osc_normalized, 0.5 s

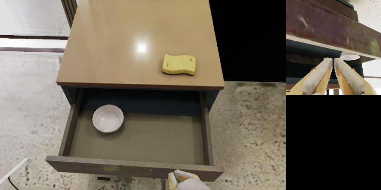R 368 -166 191, 62 31 -72, -46 89 -1, 4. Camera 179 -76 924, 55 2 -84, 3 -100 0

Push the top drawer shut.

[-0.090, 0.003, -0.421, -0.009, 0.039, 0.021, 1.00]
